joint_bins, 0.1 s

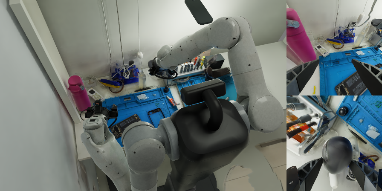R joints 35 -92 -64 -94 -29 -10 22, 531 -26 180, 54 3 -84, -49 83 -28, 60. L joints 114 -83 -123 -133 10 50 -55, 355 287 177, 77 -25 -58, -28 -96 5, 80. Camera -252 271 1168, 52 -15 -84, -28 -96 0

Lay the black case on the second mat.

138 130 128 110 137 143 139 60 128 128 128 128 128 128 128 255
